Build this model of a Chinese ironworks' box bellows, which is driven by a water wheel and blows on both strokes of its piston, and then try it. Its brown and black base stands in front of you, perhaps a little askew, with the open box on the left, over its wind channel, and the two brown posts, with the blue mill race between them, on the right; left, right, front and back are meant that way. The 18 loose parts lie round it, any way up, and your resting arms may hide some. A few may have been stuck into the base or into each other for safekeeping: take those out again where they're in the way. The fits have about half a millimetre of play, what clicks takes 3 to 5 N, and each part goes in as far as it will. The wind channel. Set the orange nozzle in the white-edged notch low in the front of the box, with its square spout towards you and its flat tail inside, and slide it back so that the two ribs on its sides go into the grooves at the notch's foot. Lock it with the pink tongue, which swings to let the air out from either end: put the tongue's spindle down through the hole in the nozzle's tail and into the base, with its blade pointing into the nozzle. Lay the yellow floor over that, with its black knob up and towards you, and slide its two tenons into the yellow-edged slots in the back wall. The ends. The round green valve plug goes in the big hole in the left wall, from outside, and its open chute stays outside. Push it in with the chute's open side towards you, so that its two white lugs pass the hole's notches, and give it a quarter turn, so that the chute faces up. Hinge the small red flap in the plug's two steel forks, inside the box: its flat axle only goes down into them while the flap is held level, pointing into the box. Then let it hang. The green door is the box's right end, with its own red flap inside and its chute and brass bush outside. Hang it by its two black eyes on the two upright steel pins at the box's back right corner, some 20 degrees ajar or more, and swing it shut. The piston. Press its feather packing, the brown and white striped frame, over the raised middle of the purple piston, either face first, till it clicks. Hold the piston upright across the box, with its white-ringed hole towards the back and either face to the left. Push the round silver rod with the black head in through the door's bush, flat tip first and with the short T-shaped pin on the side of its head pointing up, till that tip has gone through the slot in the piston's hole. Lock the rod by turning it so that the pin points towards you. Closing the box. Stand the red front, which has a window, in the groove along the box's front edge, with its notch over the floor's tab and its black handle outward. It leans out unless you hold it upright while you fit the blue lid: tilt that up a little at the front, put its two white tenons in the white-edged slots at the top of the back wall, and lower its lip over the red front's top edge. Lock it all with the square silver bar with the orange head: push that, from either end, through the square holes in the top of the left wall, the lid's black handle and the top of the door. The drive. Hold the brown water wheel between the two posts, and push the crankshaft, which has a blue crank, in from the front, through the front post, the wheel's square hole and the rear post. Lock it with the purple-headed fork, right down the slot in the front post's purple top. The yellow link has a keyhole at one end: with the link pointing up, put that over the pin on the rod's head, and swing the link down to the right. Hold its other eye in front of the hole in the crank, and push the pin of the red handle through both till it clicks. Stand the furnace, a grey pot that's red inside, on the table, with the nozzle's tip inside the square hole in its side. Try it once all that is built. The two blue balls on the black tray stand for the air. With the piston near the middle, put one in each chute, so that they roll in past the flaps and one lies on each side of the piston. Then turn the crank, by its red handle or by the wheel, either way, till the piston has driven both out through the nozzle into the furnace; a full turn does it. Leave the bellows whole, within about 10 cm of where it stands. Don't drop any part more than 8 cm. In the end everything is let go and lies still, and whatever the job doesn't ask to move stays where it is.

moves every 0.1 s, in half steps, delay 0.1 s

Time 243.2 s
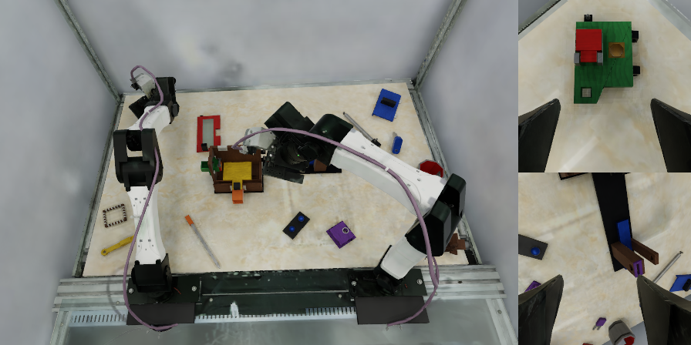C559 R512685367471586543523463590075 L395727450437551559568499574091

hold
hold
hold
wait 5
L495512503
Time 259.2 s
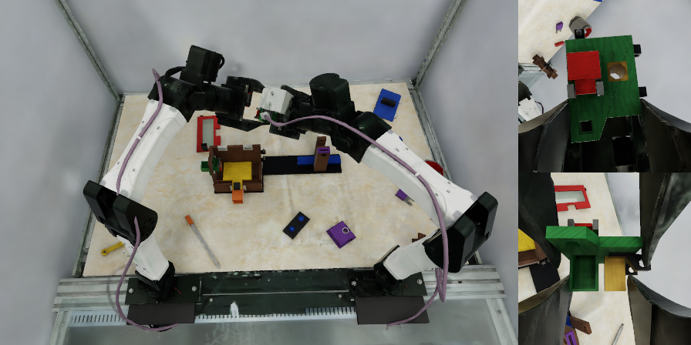C559 R503659387428540558529441576055 L499654385570562535522435572065

R501504497500500500493
R501500497500500500495
hold
L502496499
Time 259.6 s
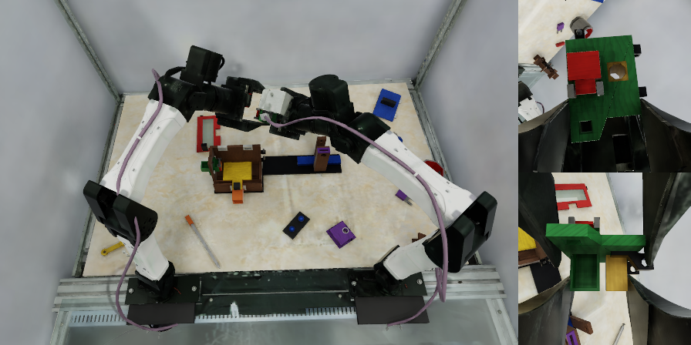C559 R503660387429540558529442576052 L499655385569563535522435573065

L502496499
R501498497500500500460 L500496500
hold
L501496502
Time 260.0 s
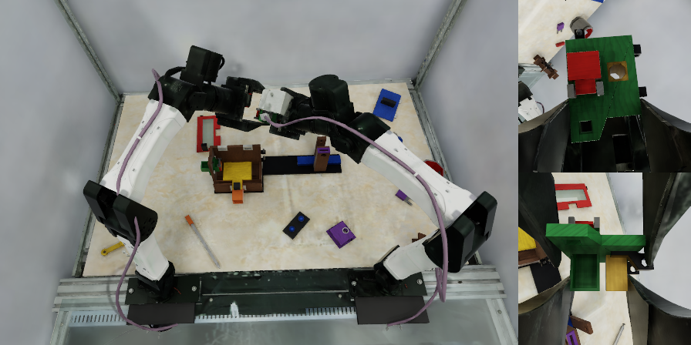C559 R503660387429540558529442576052 L499655385569563535522435573065

L502496499
L502496499
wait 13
L501498502502502499526
L501498502502500499526
L501498502502502499525
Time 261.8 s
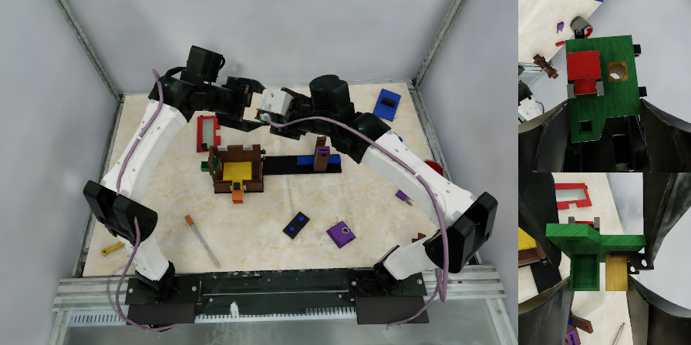C559 R504661386429541557528442577052 L500654385570562536522434572087

R499494503 L498502496
R496488506 L497506495
R496486506506500504490 L499506494
R495486504506500504490 L499506494
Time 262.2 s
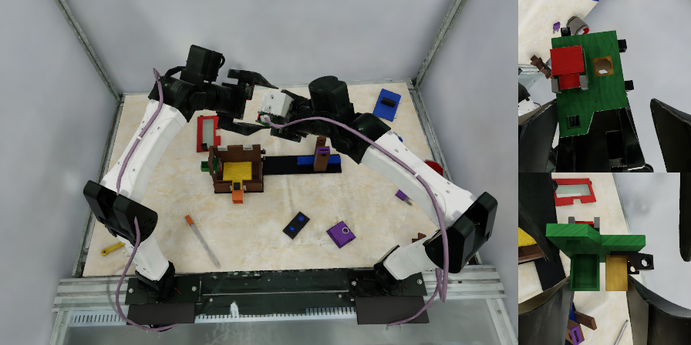C559 R504662386429542557528443577052 L500653386570561536521433571090

R495486504506500504490 L484492486
R496486506 L470480479
R498488505 L456468475
R500492504 L447458473
R499496503 L459466475
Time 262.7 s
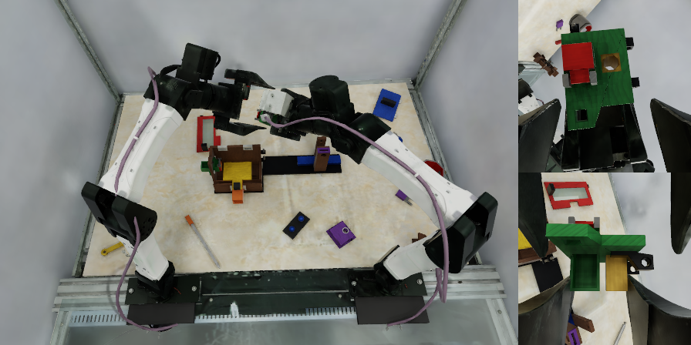C559 R503660386429540558529442576052 L496651384570562536522434572090

L475478477
L489492483
L493500490
L495500494
